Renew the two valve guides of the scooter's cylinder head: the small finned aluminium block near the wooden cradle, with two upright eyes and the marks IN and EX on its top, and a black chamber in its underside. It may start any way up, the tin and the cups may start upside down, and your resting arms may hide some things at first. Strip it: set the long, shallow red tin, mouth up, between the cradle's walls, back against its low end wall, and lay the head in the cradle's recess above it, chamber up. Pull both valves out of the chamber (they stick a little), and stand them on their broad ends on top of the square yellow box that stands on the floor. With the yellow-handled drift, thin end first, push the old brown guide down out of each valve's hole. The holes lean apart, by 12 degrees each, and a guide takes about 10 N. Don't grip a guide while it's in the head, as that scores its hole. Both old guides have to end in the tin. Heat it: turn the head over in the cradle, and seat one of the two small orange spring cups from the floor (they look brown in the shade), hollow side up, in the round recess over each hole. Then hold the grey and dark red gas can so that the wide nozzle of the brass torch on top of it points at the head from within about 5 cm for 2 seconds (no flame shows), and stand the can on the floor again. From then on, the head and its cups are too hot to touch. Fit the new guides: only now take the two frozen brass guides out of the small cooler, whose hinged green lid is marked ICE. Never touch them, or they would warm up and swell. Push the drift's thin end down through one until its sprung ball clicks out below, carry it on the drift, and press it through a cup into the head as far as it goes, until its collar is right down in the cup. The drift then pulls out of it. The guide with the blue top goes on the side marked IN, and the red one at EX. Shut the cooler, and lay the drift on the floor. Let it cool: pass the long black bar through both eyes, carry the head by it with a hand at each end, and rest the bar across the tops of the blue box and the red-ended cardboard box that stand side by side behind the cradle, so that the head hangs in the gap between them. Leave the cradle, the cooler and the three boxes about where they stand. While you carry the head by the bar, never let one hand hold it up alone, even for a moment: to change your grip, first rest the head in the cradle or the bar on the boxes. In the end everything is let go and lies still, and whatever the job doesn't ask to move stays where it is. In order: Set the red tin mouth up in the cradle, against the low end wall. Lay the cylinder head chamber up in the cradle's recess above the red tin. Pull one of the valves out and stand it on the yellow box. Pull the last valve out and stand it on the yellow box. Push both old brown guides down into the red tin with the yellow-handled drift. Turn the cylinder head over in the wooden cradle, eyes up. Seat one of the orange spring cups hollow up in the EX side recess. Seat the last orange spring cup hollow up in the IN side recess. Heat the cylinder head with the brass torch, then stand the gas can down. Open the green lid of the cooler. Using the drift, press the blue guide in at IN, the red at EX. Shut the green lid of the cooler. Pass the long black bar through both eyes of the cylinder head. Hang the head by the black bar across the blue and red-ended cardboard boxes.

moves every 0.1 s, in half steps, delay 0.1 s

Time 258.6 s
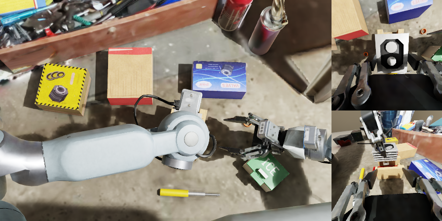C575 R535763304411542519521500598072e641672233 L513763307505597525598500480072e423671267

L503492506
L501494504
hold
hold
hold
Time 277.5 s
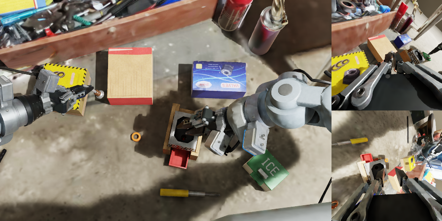C575 R510753304436577498427439531031e635652283 L454751332566558547574460445007e388644234

R502514514503494464500e452514540 L453520550509504536494
R502514516503494464500 L449522549509504538494
R501512522505494464500 L451524546507502535494
R502512516504494468500 L460520541506502531494e508512515
R503512510503496476500 L468518528503502523494e507512509
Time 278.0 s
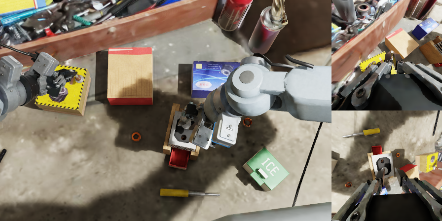C575 R512758307465594498409466525031e622654294 L442756344547573550580490440007e389643239

R507512511503498480500 L479522517503500510494
R507512511501498480500 L487530506501500506494
R505508511501498482500 L490532501
R503506510502498486500 L492526501499500504494
R505506509502498488500 L490522501
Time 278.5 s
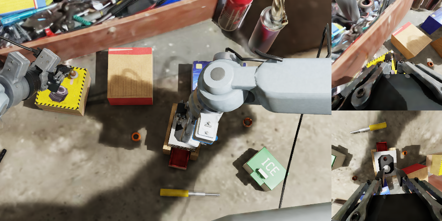C575 R512760309482598498404483522031e610655301 L438762348540576551579499439007e391647242

R503504506501498492500 L492516499
R505506509502498486500 L495516495
R509512509503498480500 L497516494
R503512510503496478500 L499518494
R507510511503498482500 L497514495
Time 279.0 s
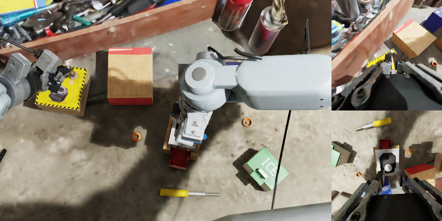C575 R513762310494600499402494520031e603656304 L438764349540576551580499439007e392648243

R503504510501500490500 L497510495
R505502507 L497506495
R503500505 L497506495
R504500503 L497506495
L497506495
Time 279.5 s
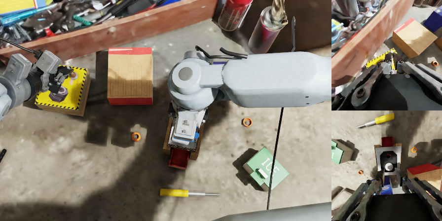C575 R514763311500600500402500520031e598656306 L438765349540576551580499439007e393649243

L499504496
L499504496
L499504496
L499504496
L499504496
L499504496
L499504496
L499504496
L498504498
L498504498
L499504496
R500516500 L499502496500500502524
R500532500 L498502498500500502524
R499532494 L500482498500500500520
R497524492 L503458508502500498506
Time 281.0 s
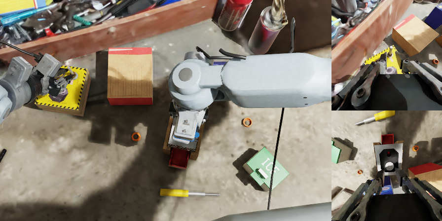C575 R514766312500600500402500521031e597657306 L437767347539577550580499440027e392648243

R497516495 L503452510
R497510495 L507466511
R497504495500500502468e497492506 L507472509
R495502495500498502468e495490507 L505472509
R499500496500498500475 L505470511
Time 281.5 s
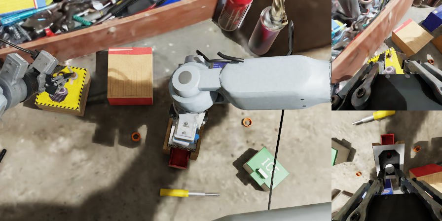C575 R514769312500600500402500521026e596657305 L436761347539577550580499440030e391645241

R497500495500498500475 L505470509
R497500495500500500475 L505472509
R499500496 L505472509
L507474511
L505480511
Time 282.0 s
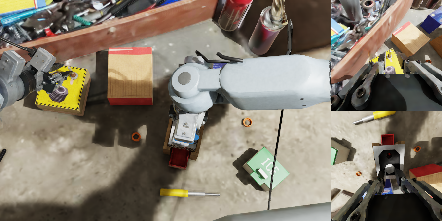C575 R514769312500600500402500521025e596657306 L436757346539577550580499440030e389643239

L505484511
L503488508
L503488508
L503488508
L503488508
L505492507
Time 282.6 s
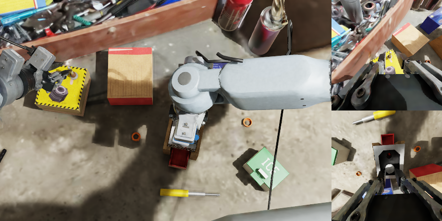C575 R514769311500600501402500521025e596657306 L437755347539577550580499440030e389643239

L503494505
L502496502
hold
hold
hold
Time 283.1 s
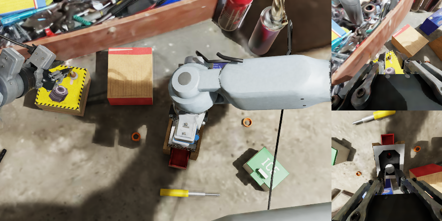C575 R514769311500600501402500521025e596657306 L437755347539577551580499439030e389643239

hold
R499490496
R497478494
R497458492
R497444495
R495430495
R495424495e507452519
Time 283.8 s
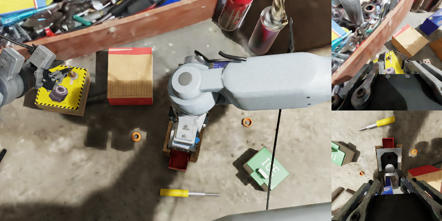C575 R514761308500600500402500520025e598654307 L437755348539577551580499440030e389643239

R496446501e503456521
R495448507507498509490
R495438503508498517490 L500502500
R495444505508500515490
R486452510511500524490
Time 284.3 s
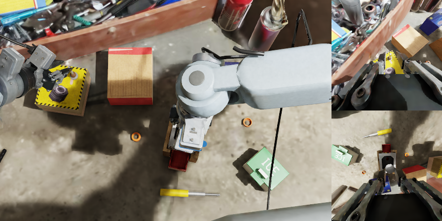C575 R512747304493600500402493519025e604646308 L437755348539577551580499439030e389643239

R483458508514498532490e572480474
R489462505515498536490e584484461
R490468499515498536490
R492478497513498536490 L512490475494500487500
R491486495513496536490 L525480453488498472500
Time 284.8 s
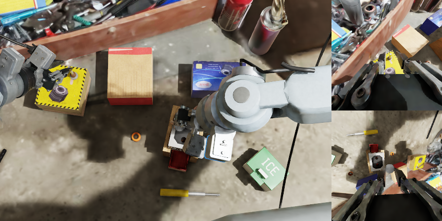C575 R507738303463592511409462514025e621643300 L438754347541576550580497440030e389642239

R494494497513498536490 L528476441484498468500
R494498497513498536490 L533476440483500465500
R496502497511498534490 L533474440483500465500
R496504497511498534490 L526478441484498468500
R498508502513498534490 L526478441484498468500
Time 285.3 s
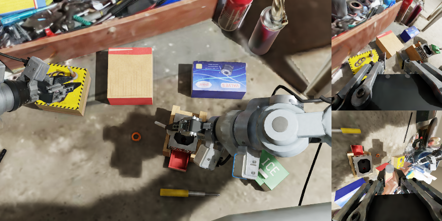C575 R503735301433572518427432505025e636645287 L446747333562567541575466443030e387640233

R500510502514498532490 L529478439483498465500
R502512502514498532490 L526478441483498465500
R500510502513500534490 L527480439484500468500
R503514505514500532490 L527480439484500468500
R500514502514498532490 L527480437482498467500e501514478
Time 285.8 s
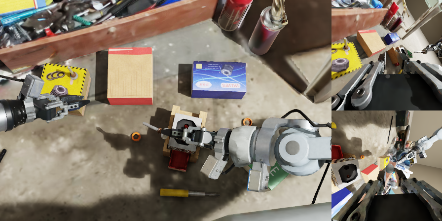C575 R499733298413543522454411494025e640650278 L454740319580549534560437451030e386640229

R497512504514498532490e485548480 L527480437482498467500e503516478
R497514504514498532490e478554481 L527478439483498465500
R497512508513500534490 L527478439483498465500
R495512507516500532490 L529480437482500467500
R495514505516498532490 L531482436482500467500
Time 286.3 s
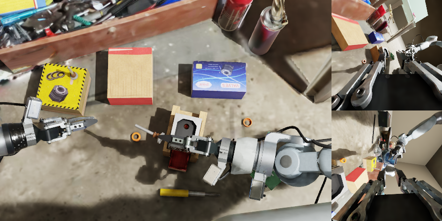C575 R496732295403510522487402484025e635662274 L461733305592527530537415462030e387643226

R495514505514498530490 L530482444482500469500
R499516510512500518490 L520492458487500480500
R502514512509502509490 L525498483493500489500
R500506512509500509490 L531500496497500494500
R499504510507500509490 L535500499
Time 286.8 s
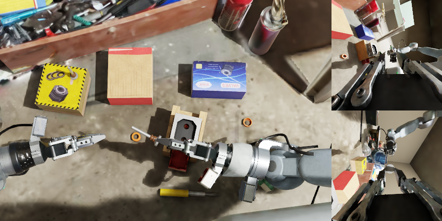C575 R495733294403487520508403476025e626673273 L468730296595512528521407471030e388646225

R501506510505500507490 L529500496
R501506508505500507490 L525498497499500496500
R501506510505500505490 L521498497e505514495
R501504510506502503490 L519500497
R501504510504502503490 L516498498
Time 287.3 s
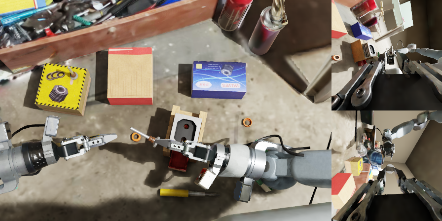C575 R494733294404479519515405474025e621677272 L474730296595510528519406472030e389649225

R499502508503500505490 L518498499499500496500
R501502510 L516498500
R502504512 L508500497
R503504510
R503502510
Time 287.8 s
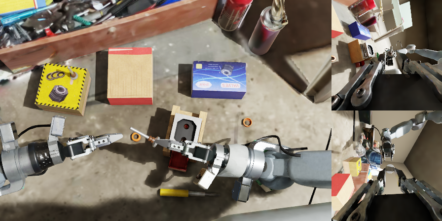C575 R494733294405477519518405473025e620678272 L477730296595509528517405472030e390650225

R501502506
R499500504
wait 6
L520502505
L535504509
L539502508
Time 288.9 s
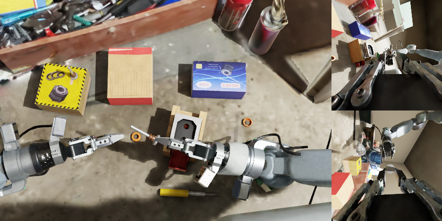C575 R494734295404477519517405472025e620678272 L480731297595509528517405473030e390651225

L529502508500502498500
L523502507
L521502509
L515502508
L515500508
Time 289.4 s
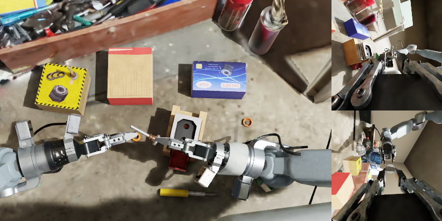C575 R494734295404477519517405472025e620678272 L485731298596508528516405473030e391653227

L513500508
L515498508
L517498508
L511498508500500500470
L503498505500500500470
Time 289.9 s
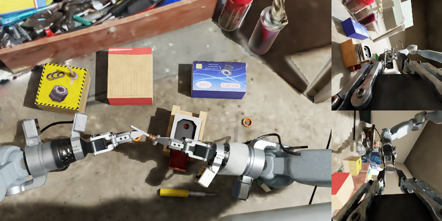C575 R494734295404477519517405472025e620678272 L488732299596508528516405473025e392655228

L499498504500500500481
L499500504500500500494
L499500504500500500494
L499500504500500500494
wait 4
R500500498502500502514
R500500498502500502509
R500500498500500500507
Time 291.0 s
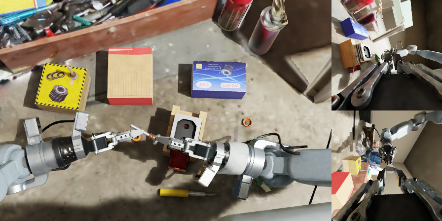C575 R494733295405476518518406471034e620679272 L489731300596508528516405473007e392655228

R502504500
hold
hold
R529510496
R558516490
R566522489
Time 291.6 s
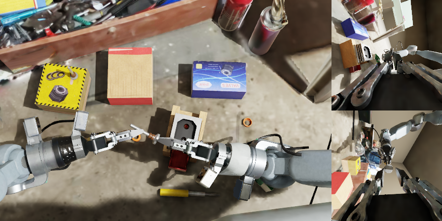C575 R497734294405475519519406471034e620678271 L489731300596508528516405473007e392655228

R536516491 L478510515506500513494
R509506493 L453522532512500528494
R499500496 L459512533511500522494
L463510533511500520494
L455522534514502526494
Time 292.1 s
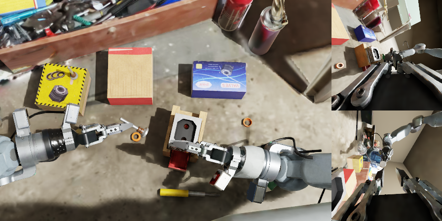C575 R504736293405476519518406471034e623677269 L482735304594520528529410467007e390651228

Re504504488 L459514531511500522494
Re504504486 L459512535511500522494
R503498505 L453520534512502528494
R501500504 L461512531511500520494
L461512533511500520494
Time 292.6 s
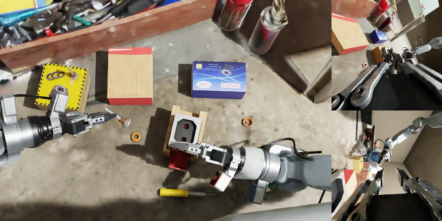C575 R503736293405477519518406472034e624678268 L471740312588537530547423458007e389647229

L453522534512502528494
L459512533511500522494
L459512533511500522494
L453522534512502528494
L462512529509502519494
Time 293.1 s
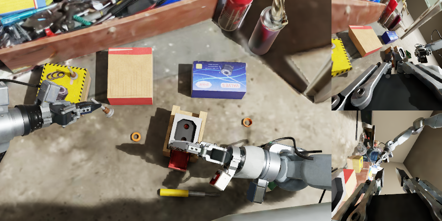C575 R503736293405476519518406472034e624678268 L460745319578552534562439451007e388645229

L463512531511502520494e500502498
L450522537514502528494e500504498
Re504504488 L464514529509500519494
Re504504486 L462516527509500519494
L451522535512500528494
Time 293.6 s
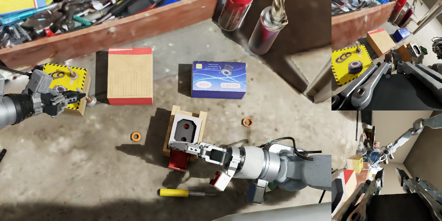C575 R503736293405476518518406472034e624678267 L450749327567563538572458444007e388644229

L462514529509500521494
L466514527509502519494
L453522534512502526494
L464516529511500520494
L466516526509500519494
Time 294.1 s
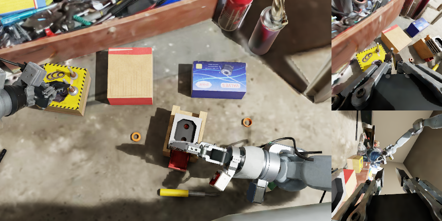C575 R503736293405476519518406472034e624678266 L438754335552572545578480441007e388644231

L464520527509502523494
L464516529509502521494
L478510515505500511494
L489518507503500505494
L493526505501500504494
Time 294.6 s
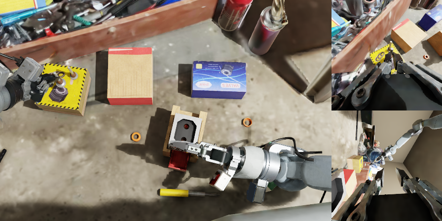C575 R503736293405476519518406472034e624678266 L431757341542576550579496439007e388645233

L494530499
L494526499499500504494
Re504504488 L492522499
Re504504488 L496520499502500502494
L496520497
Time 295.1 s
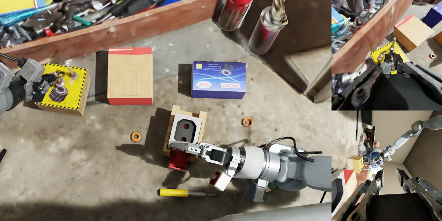C575 R503736293405477518518406472034e624679265 L429762342540576551579499439007e390647235

L501520494
L501518494
L501512496
L499506496
L500504498
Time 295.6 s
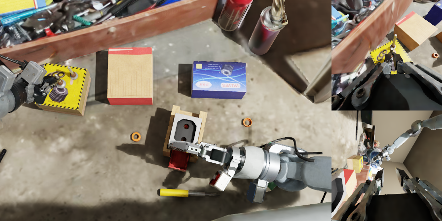C575 R503736293405476519518406472034e625679265 L429765342539576551579500439007e391649235

L500504498
L501504496
L501504496
L501504496
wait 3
R530500504 L500500500500500500524
R560500506 L500500500500500500524
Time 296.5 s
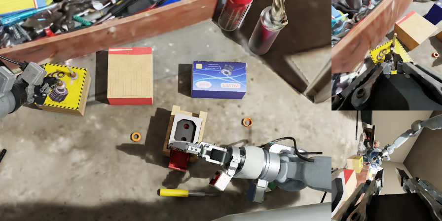C575 R505735293405476518518406472034e625678264 L429766342539576551579500439009e390648235

R569504512 L500500500500500500520
R537504507 L498470498500500500506
R508500503 L498440498
L497434504
L527440496502510498513
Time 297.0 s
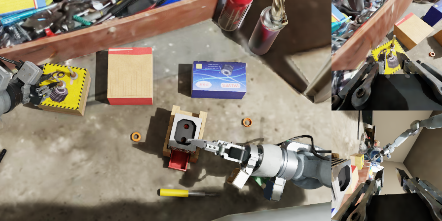C575 R514736294405477519517406472034e629676263 L428758341539577551580500440029e388644232

Re502506488 L545446480500518498513
Re502506486 L549448479501518496509
L552458473503520496500
L558468464502522498500
L562472458500524498500
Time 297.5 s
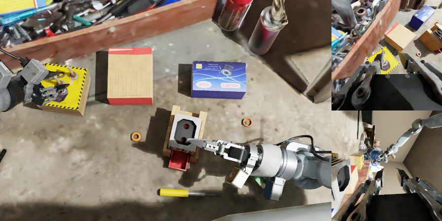C575 R513736294405477519518406472034e629676262 L438749335547576545570499429042e386639229

L563478454501524496500
L559484454503522496500
L556490447500522498500
L537494465498514498500
L537496467500512498500
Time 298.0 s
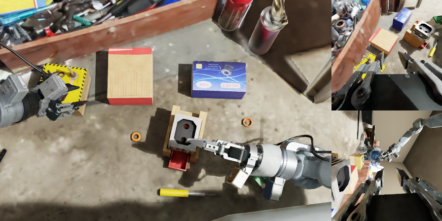C575 R513736294405477519518406472034e629676262 L452745323556575535554498416042e385637227

L545496456502516498500
L557498441500522498500
Re502504486 L536498463498514498500e501508490
Re502506486 L535498467500512498500e501508490
L544498458500516498500
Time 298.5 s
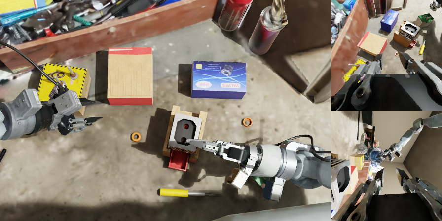C575 R513736294405476519518406472034e629677261 L461745314561574528543499410042e385637225

L558496444501520496500
L535496465500512498500
L536500463500512498500
L543504456500518498500
L557506441498522498500
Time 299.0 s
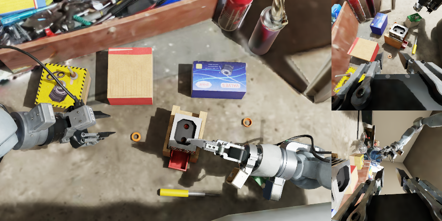C575 R513736294405476519518406472034e629677260 L470745305565573521531499405042e385637225

L554514443500520498500
L550522444500518498500
L548528444498518498500
L545534450500516498500
Re502504488 L541544451500514498500
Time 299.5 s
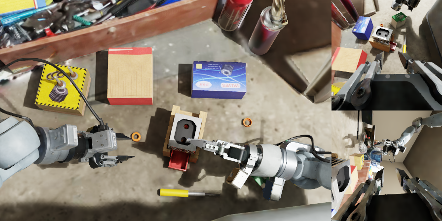C575 R513736294405476519518406472034e629677260 L482750291568572510515500401042e387642227

Re502504488 L535550452498512498500
L528556458498510498500e516542502
L523562463500508500500e518544501
L521564465500506500500
L521562467500508500500
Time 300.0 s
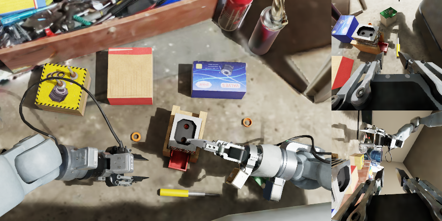C575 R513736294405477519518406472034e630677259 L491763281570571503505500400042e390651229

L519566464498508500500
L516560470498506500500
L509542479
L506532483500504500500
L508530485
